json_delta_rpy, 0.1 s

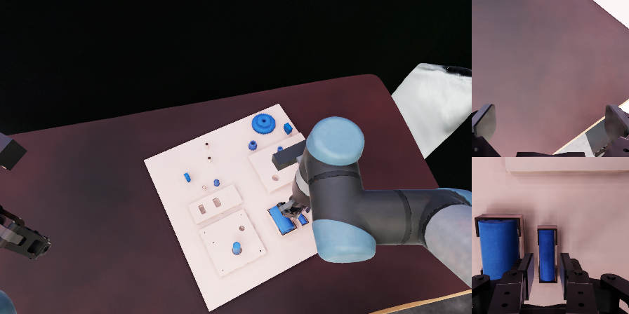R 361 -191 54, 1 0 -100, 24 -97 0, 22. L 331 254 319, 3 -3 -100, -64 -77 0, 85. Camera 143 4 759, 46 -11 -88, -22 -98 0

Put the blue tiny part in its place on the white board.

{"right": {"position": {"x": 28.7, "y": -0.9, "z": 3.1}}}
